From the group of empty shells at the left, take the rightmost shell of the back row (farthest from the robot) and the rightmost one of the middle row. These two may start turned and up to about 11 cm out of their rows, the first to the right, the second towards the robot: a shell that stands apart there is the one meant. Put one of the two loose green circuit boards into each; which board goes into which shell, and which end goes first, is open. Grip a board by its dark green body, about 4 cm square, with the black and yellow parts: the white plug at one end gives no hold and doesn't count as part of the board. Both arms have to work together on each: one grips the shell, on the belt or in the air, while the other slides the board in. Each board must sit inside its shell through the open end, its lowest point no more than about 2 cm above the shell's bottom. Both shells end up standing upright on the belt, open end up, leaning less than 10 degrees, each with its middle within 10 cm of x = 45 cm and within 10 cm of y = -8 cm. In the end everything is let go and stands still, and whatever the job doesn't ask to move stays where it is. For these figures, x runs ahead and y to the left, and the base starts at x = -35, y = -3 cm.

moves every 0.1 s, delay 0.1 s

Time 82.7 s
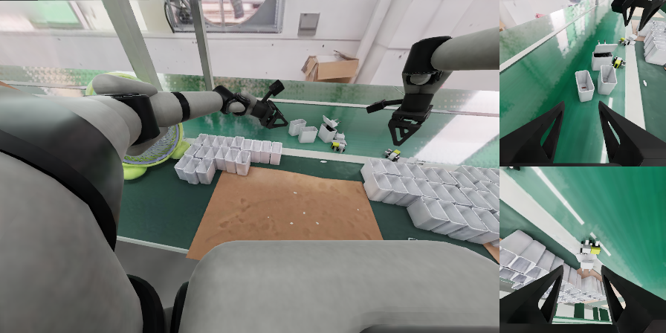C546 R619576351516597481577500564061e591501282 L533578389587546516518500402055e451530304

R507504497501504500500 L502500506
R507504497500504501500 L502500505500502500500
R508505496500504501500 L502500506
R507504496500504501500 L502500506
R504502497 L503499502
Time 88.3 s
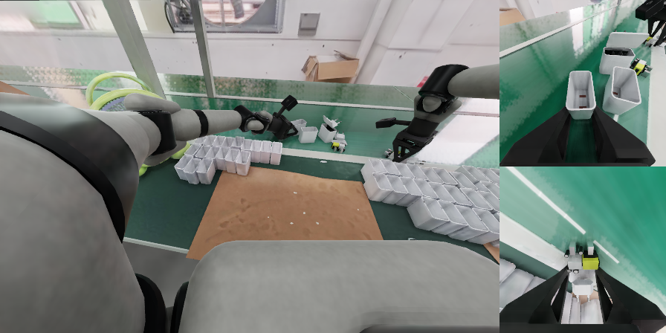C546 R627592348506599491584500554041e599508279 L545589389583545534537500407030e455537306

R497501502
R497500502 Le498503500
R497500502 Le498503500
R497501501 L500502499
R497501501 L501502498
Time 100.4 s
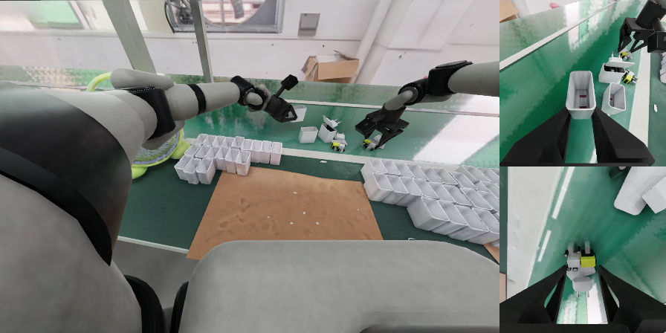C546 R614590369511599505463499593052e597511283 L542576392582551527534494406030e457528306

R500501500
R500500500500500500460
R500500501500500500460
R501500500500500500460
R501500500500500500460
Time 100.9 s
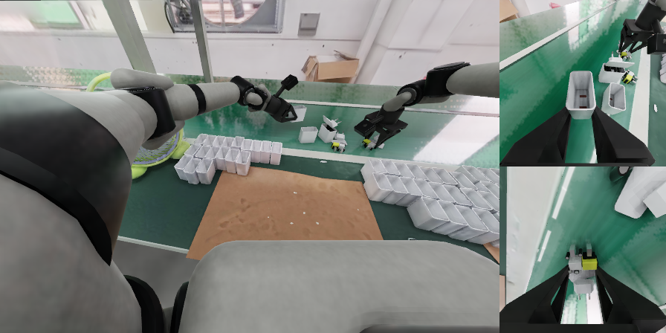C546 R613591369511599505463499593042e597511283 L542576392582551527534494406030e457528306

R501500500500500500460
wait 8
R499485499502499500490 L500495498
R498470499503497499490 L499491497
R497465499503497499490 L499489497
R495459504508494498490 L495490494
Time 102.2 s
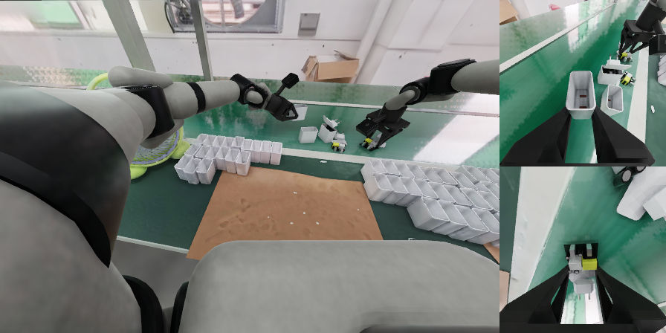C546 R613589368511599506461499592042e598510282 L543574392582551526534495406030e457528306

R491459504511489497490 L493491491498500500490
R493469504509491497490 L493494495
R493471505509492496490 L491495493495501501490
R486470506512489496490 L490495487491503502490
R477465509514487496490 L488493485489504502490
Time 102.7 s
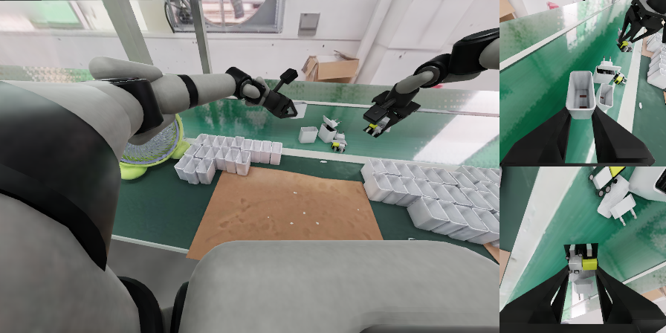C546 R609573371513596523447487584042e599502274 L540570388582552522532490406030e454524304

R475463511514487495490 L488492485488505501490
R485476506509492497490 L492495491493503500490
R483480506508493497490 L490497494493501501490
R479478508510491496490 L488496490490502501490
R478478509509492497490 L490495492492502501490
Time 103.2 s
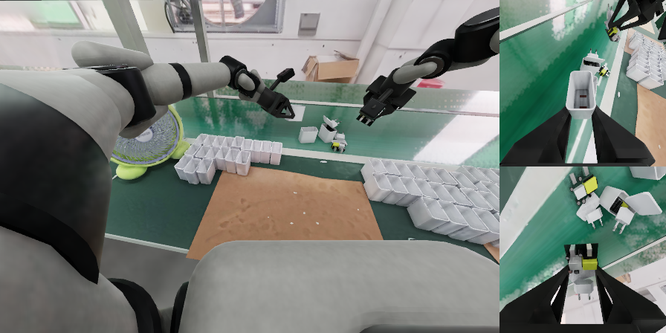C546 R600564374513591540433478571042e599498269 L537569381582557508526476406030e453521303

R477479509509493497490 L490496492493502501490
R471479511511491496490e501496495 L489497490492503501490
R470480509509491497490e501497495 L490497492493502501490
R472481509509492497490 L490497493493502501490
R473482510510492496490 L489498491491503501490
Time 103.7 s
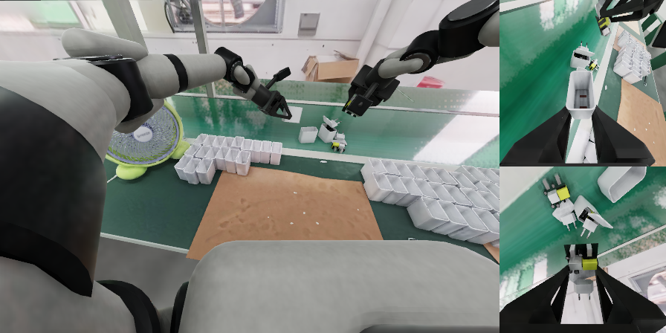C546 R585557378509584554421473555042e598495266 L533568376581558495521463409030e453518303

R467484508509490497490 L490499492492502501490
R466483508510490497490 L493499492493502502490
R464484508510490496490 L494499491492503502490
R464486507509491496490 L494499492493503501490
R462486507509490496490 L495500493493503501490e504502503
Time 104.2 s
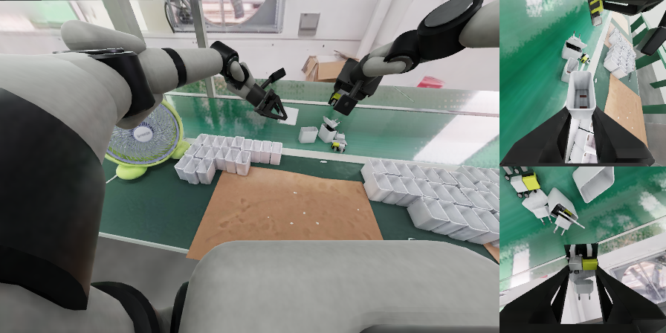C546 R571551382504573568412470537042e597494267 L528567371580557482517450415030e455517303

R461487507510489496490 L495500493492503502490
R465489506509491497490 L497499494492503501490
R464490504509490497490 L499501494492503501490
R462490503510489496490 L500501494492503501490
R465492502509491497490 L501500495494502501490
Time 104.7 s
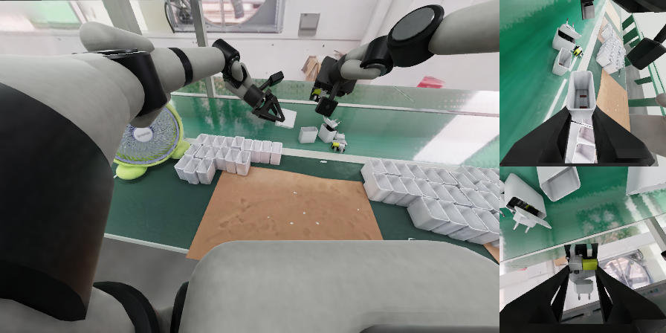C546 R557548385497564577406471520042e594494269 L526567368578555471513440421030e458517304

R465495499506493498490e498501507 L502499497497501500490
R469497497504496498490e498502507 L502499499
R472500497503497499490 L501499500499500500490
R477500498503498499490 L501500500
R483498498
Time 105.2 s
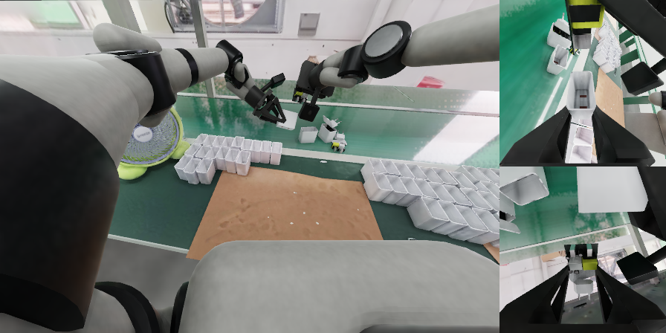C546 R542548385490557582404474507042e592494273 L527568367577554466511435425030e461517305

R487500496
R491501495
R491501495
R493502495
R493502496
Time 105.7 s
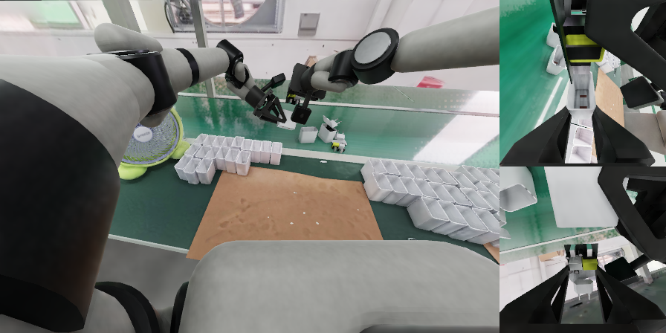C546 R536549383489555583404473505042e592494274 L527568367577553465511435425030e461517305

R493502496
R492502495
R494501496
R496498498
R498497500
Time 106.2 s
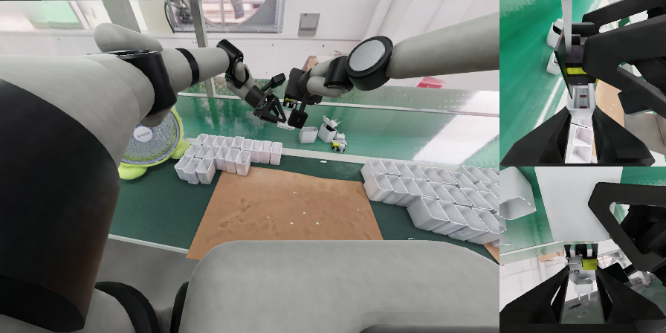C546 R534551382489555583404474505042e591495274 L527568367577554466512435425030e461517305

R498497500
R498497500
R499497500
R499497500
R498497499
R498497499
R498497499
R498497499
R498497499
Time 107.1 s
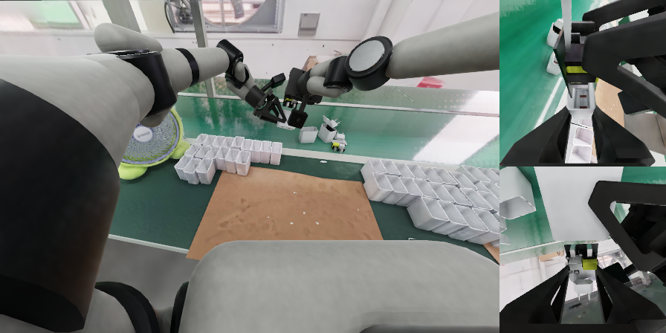C546 R534551382489555583404474505042e591495274 L527568367577554466512435425030e461517305

R499498500
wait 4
R501501500
R501503500
R500505498
R498504496
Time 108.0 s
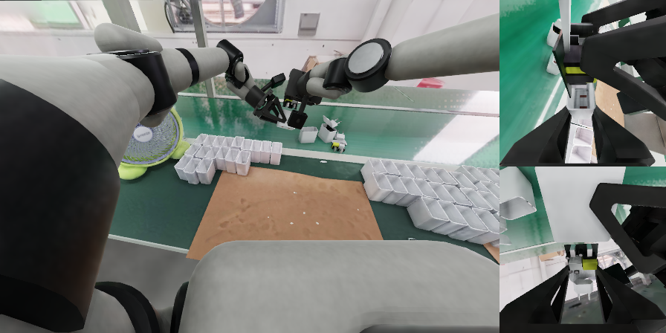C546 R534551382490555583404474505042e591495274 L527568367577554466512435425030e461517305

R497505494
R498505495
R500503497
R501503497
R500504495
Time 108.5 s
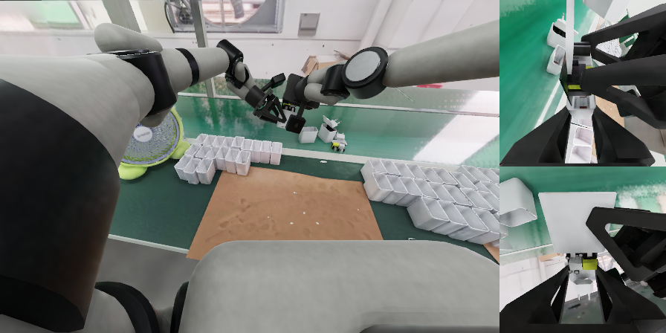C546 R533553380489555583404474505042e591495274 L527568367577554466512435425030e461517305

R500505495
R500504496
R500503496
R500504496
R501504497
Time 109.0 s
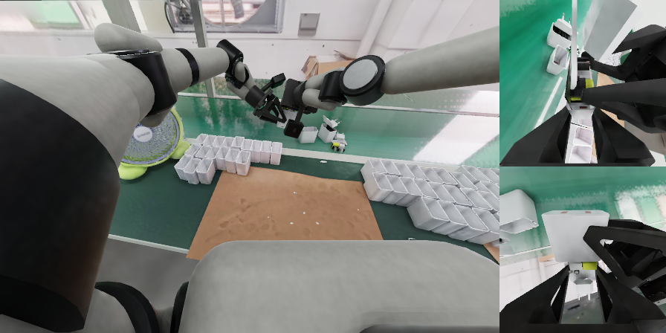C546 R531556377489555583403474504042e591495274 L527568367577554466512435425030e461517305

R501504496
R501505496
R501505496
R501504496
R501505495
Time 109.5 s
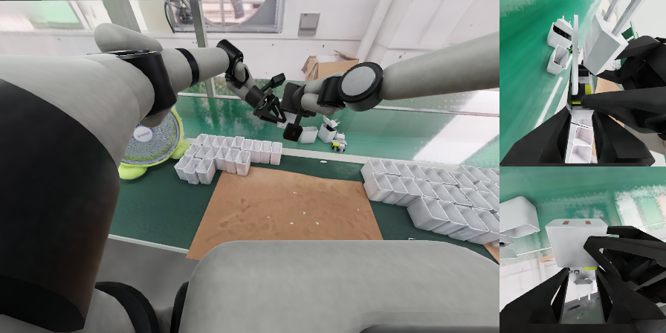C546 R531558376489554583403474504042e591495274 L527568367577554466512435425030e461517305

R500507494
R499508493
R499508494
R499506495
R499505496 L500498500
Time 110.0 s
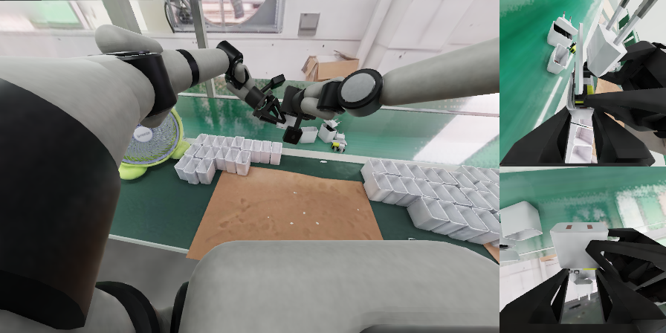C546 R531559375490554584404474505042e592496274 L527568367577554465512435425030e461518305

R499505496
R500504496
R500504497
R499504497
R499504497
R500504497
R500504497
R499504497
R499503497
R499503498
R499502498499499500514
R500501499499499500510
R500502499499500500509 L503499510505500499490
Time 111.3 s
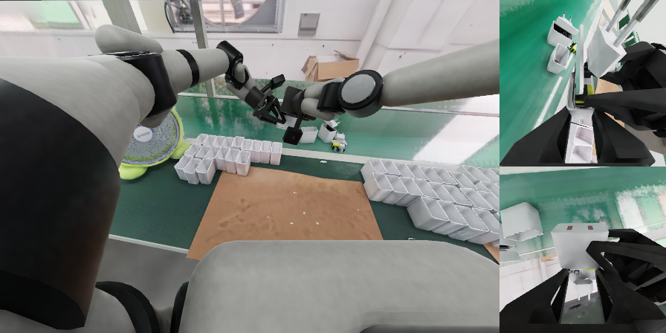C546 R531559374490554584404474505045e592496274 L527568367577554465512435425030e461518305

L506499520511499497490
R504493492 L512501525517498495490
R508487483 L514503523518497494490
R518488480494501499500 L518504520518498493490
R530481488493504499500 L516510520518498494490
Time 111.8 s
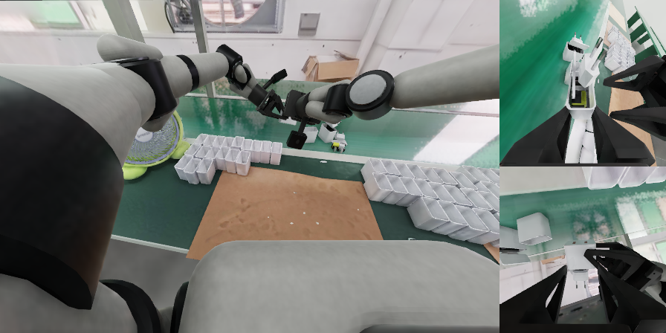C546 R533561370490557582403475506050e594495271 L530569375580556479512451414030e460520305

R540486493492507498500 L516516520517497494490
R541489497491508497500 L516518520517497494490
R541496499491508497512 L516518518517498494490
R540498500492507498512 L516518516516498495490
R529497501495505499507 L514514508510499497490
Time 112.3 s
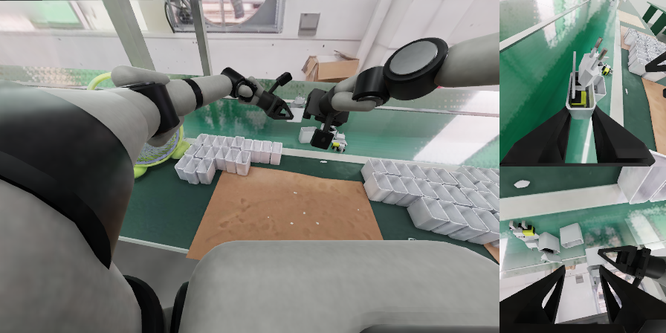C546 R548562363498572569403481517055e597493261 L538573387586551501512482402030e458528307

R528499502495506498500 L515518507508500497490e506522504
R532505500492506498500 L516523513510499497490e512526505
R527502503495505499500 L514521509506499497490
R528505503495506499500 L509524503
R530511501491506498500 L506523504
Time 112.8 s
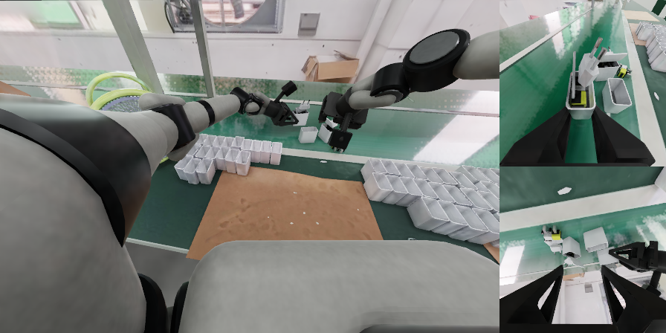C546 R562565362505581559405487527061e599493259 L545580393589545511513498401030e462537309

R525507503494505498500 L506516502
R522508504494505498500 L505512498
R521514502490505498500 L503512498
R523521503489507498500e502510518 L501510499
R517524503491506498500e502512519 L501506498
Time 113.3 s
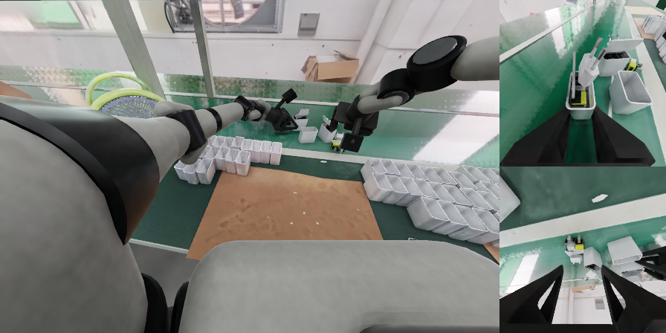C546 R574574360512589544407495536061e599495263 L547587395588545512514499401030e466540310

R508514502495503499500 L502503497500501500523
R504502503 L501502498500501500523
R502494504 L501503498500501500520
R503493505 L501503498500501500505
R503493504 L501503498
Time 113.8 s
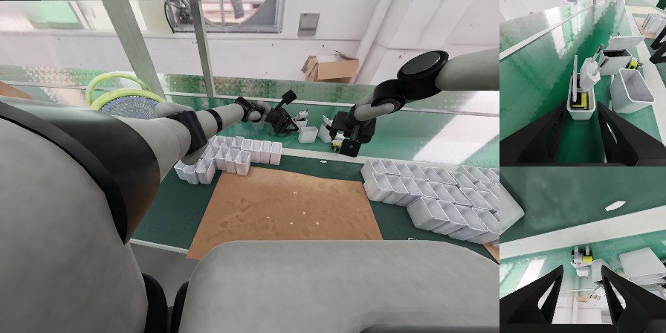C546 R578582360515592535409500541061e600499268 L547588395588545512514499401050e467541310

R502493504 L501503498
R502492505 L500503498
R502493504 L498501498
R502493504 L495500498
R502492505 L486497496
R502493504 L479494495
R502493504 L479484494
R502493504 L483473493
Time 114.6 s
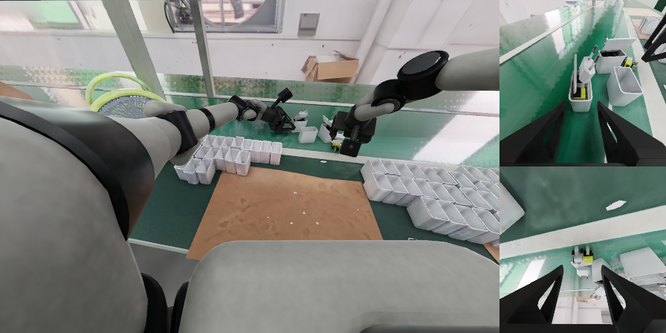C546 R578582360516592535409500541061e600499268 L543586394589545512514499401051e462540309

R502493504 L491478495
R502493504 L494483486500501501500e480493493
R502493504 L494487476e473493490
R502493504 L492487477499501500500
R502494504 L490494486
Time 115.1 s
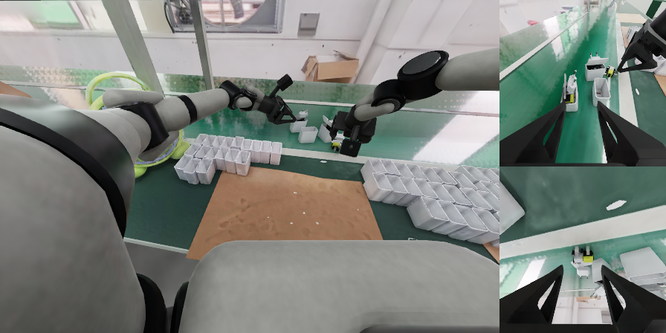C546 R578582360516592535409500541061e600499268 L539573386589544509511500401051e451534305

R501495503 L495504489
R500496502 L499513488499500501500
R499496502 L500515488
R500496502 L499514490499501500500
R500497501 L500510492
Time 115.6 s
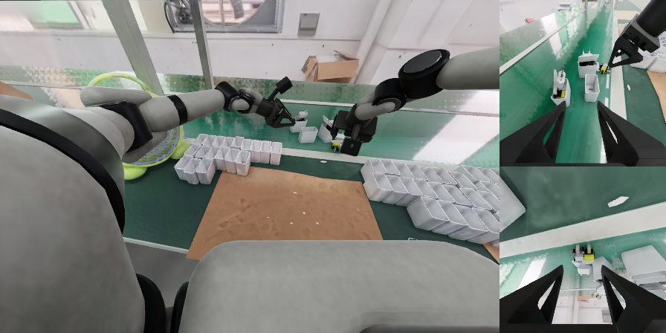C546 R579581360516592535409500542061e600499268 L538574381589545509510501400051e446533303

R500497501 L500510492
R500497501 L500509493
R500497501 L500510493500501501500
R500497501 L500509493
R500498501 L501508494
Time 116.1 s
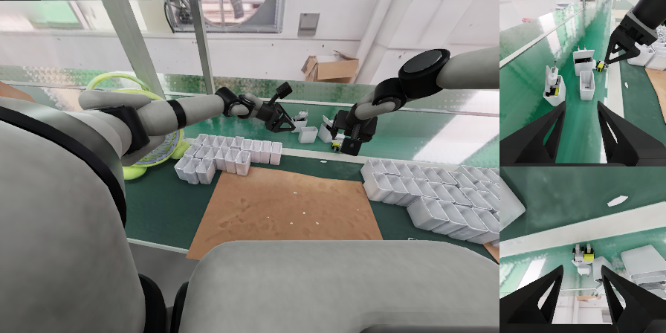C546 R579581360516592535409500542061e600499268 L538577378589545508508501400051e445534302

R500498501 L500506496
R500498501 L499505498
R500498501 L499504498
L499504498
L499504498
L500504498
L500504498
L500504498
L500504498
L500504498
L500503498
hold
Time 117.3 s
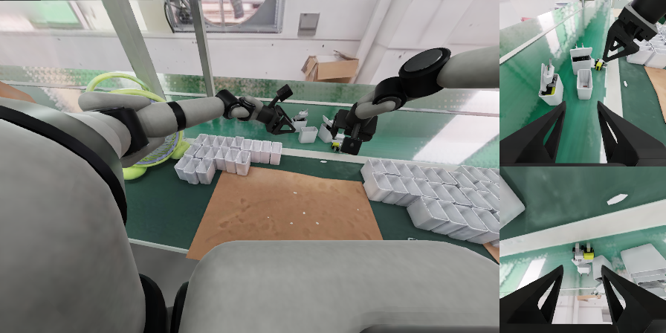C546 R579581361516592536409500542061e600499268 L538578377589545507508500400051e445535302

hold
hold
R501507504498498501500 L506511498
R503516507495497502500 L512521497
R502514505496498502500 L510518496
R499517500497498501500 L511514498
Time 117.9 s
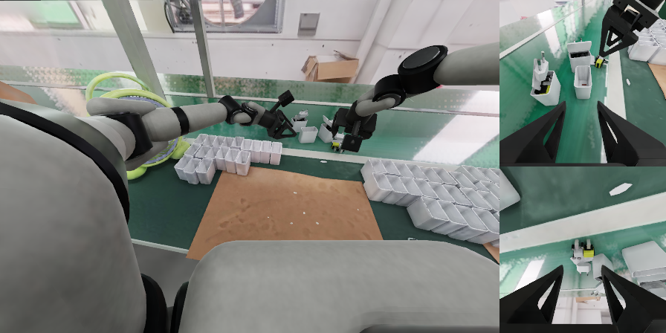C546 R580582363515593533408500540061e599500271 L541583376589545507508501400051e445537303

R499513500 L511512502
R500513500 L511510503
R501512499 L513506501
R501511500 L511503502
R500510500 L511502502
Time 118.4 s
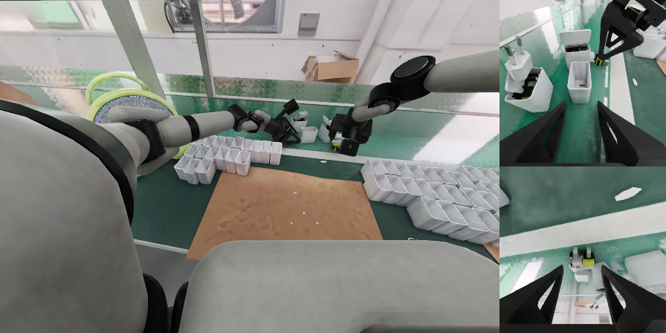C546 R579586364514594532408501538061e599502273 L546589376589546507508501400051e449541304

R499508500 L507501502
R500507500 L505501502
R500508499 L505501503
R500510499 L507501502
R501510498 L508501502
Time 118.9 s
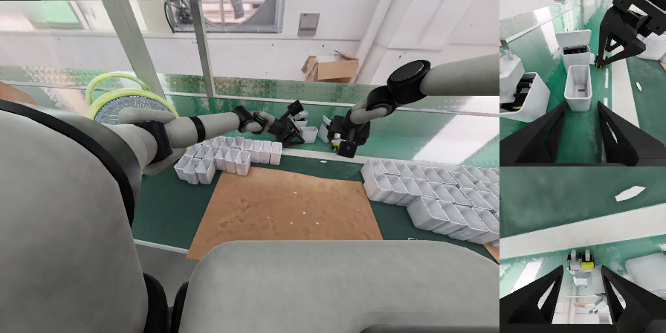C546 R579588364514594532408500538061e599503274 L549590376589545507507501400051e451542305

R500509498 L506500502
R500507499 L503501502
R500505499 L500501502
R499505499 L499501502
R500504499 L499501502
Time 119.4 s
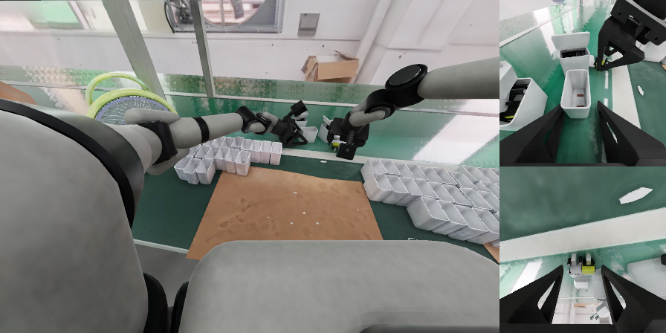C546 R579590364514594532408500538061e599503275 L552590375589545506507501400051e453542306

R500504499500500501460 L499501502499500500460
R500504499500500501460 L499501502499500500460
R500504499500500500460 L499500501499500500462
R500504499500500500460 L500499501500500500470
R500504499500500500460 L500499501500500500470
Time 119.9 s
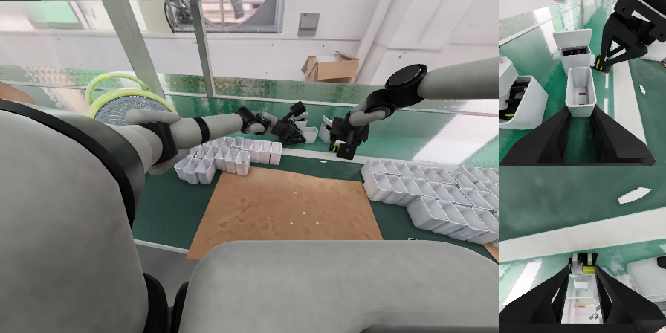C546 R579590364513594532408500538041e599503275 L551591376589545507507501400030e453543306

R501504499500500500460 L500499501499500500470
R501504499
R500504499
R500504499
R500504499
R501504498
R501504498
R501504499
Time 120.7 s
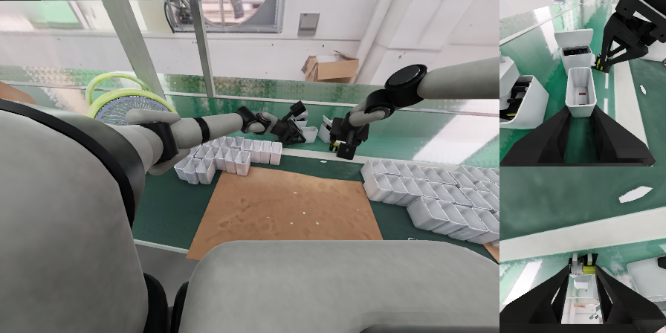C546 R579590364514594533408500538041e599503275 L551591376589545507507500400030e454543306

R501504499
R501504498
R500504498
R501504498
R501504498
R501504498
R501504498
R501504498
R501504498
R501504498
R501504498
R501504498
R501503498
R502499495
R502495493
R503495489499507500490
R506494487499513500490
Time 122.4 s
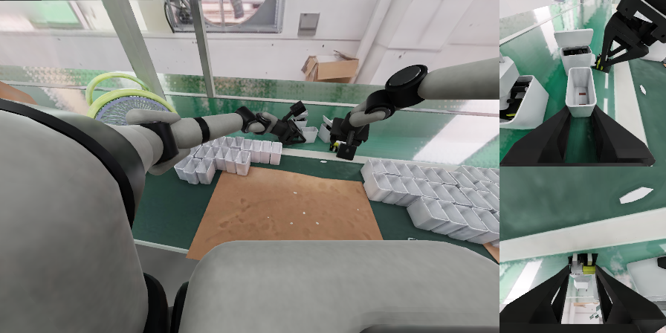C546 R579590364514593533408500538041e599503274 L551591376589545507507500400030e454543306

R506496486499516500490
R507496487500516500490
R507497486500516500490
R507497486499516500490
R506500489499512499490
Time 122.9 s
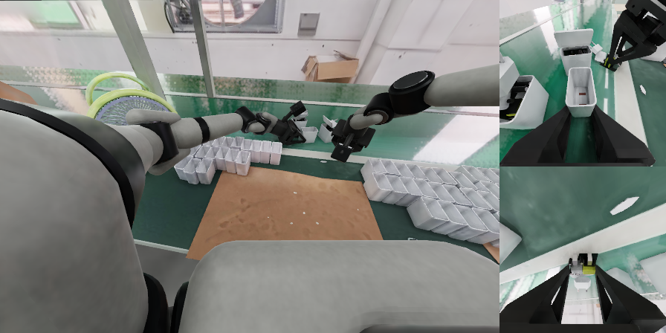C546 R581590357521594528422499563041e600501270 L551591376589545507507500400030e454543306

R504502492500508499490
R502501494499504500490
R501500496
R501500496499500500522
R502499497499500500522
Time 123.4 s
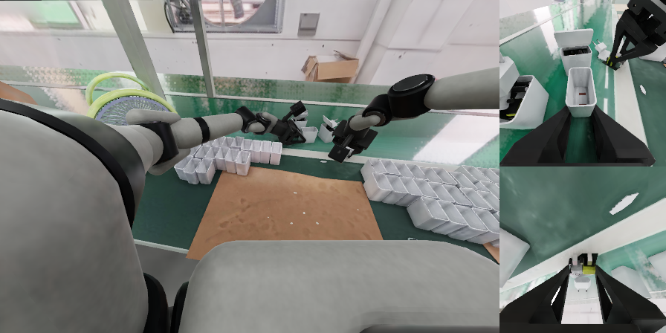C546 R582589356524593527428499570041e601501268 L551591376589545507507500400030e454543306

R502499497499500500520
R500497498
R500497499
R500497499
R500497499
R503492502496500504500
R507488505493500507500
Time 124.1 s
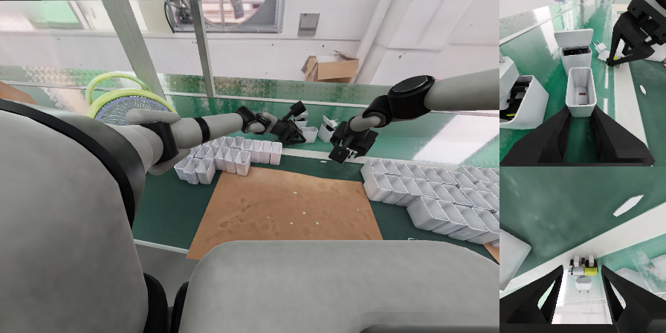C546 R582591355523594524428500569061e601501269 L551591376589545507507500400030e454543306

R512483511493502508500
R509484509492501508500
R505493504494500505500
hold
R495499499
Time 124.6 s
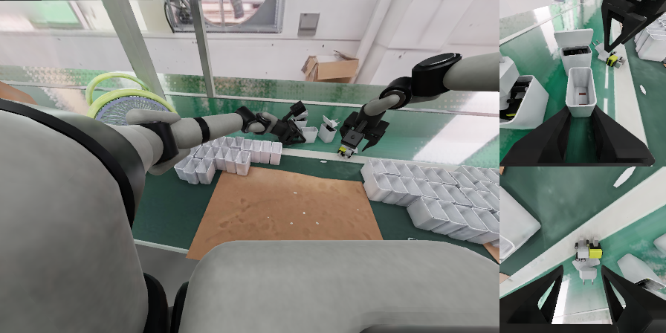C546 R588585358513598513430499571061e601503271 L551591376589545507507500400030e454543306

R496498500
R497497500
R497497500
R497497500
R497497500
R497497500
R498497500
R499498500
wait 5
R499503503
R498506506
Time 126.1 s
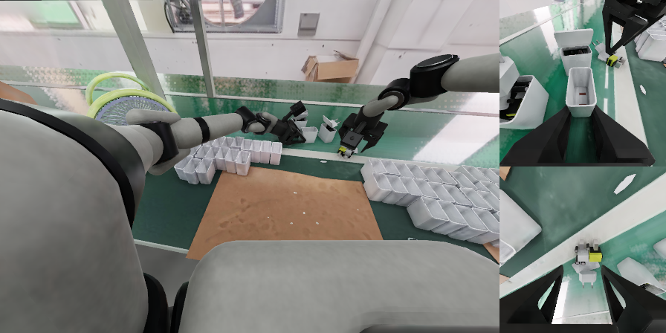C546 R587586357512599512429500570061e601503271 L551591376589545507507500400030e454543306

R498505506
R501506504
R503505505
R502506505
R501506504
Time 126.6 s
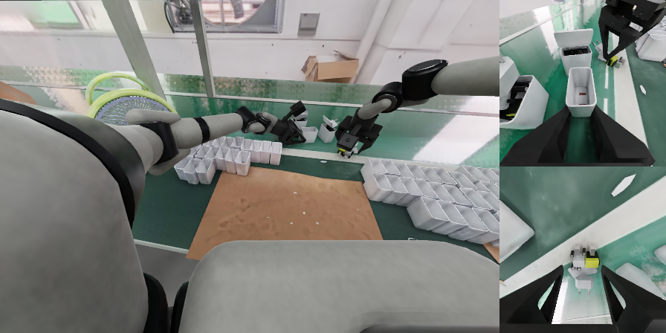C546 R586589358512599511428501570061e600504274 L551591376589545507507500400030e454543306

R502507504
R503506503
R503504503
R503501503
R503501503
